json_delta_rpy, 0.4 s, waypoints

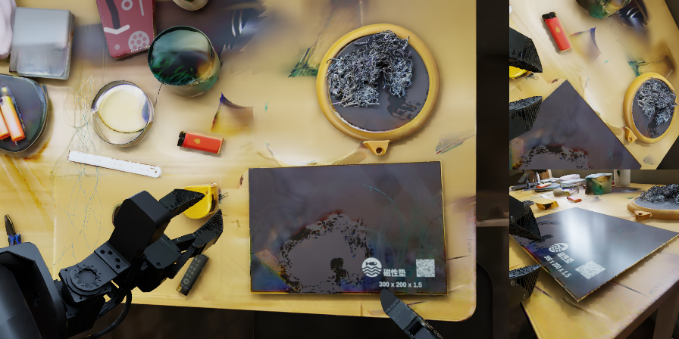R 143 -32 30, 54 64 -54, -40 -37 -84, 32. L 278 228 107, 40 -34 -85, -64 -77 0, 31. Camera 300 -2 863, 4 21 -98, 1 -98 -21

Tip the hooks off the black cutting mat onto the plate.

{"right": {"position": {"x": -9.6, "y": -9.8, "z": 1.1}, "rotation": {"roll": -7.4, "pitch": 2.1, "yaw": 1.3}, "grip": 0.35}, "left": {"position": {"x": -0.1, "y": 0.0, "z": -0.2}, "rotation": {"roll": 0.1, "pitch": 0.0, "yaw": 0.0}, "grip": 0.32}}
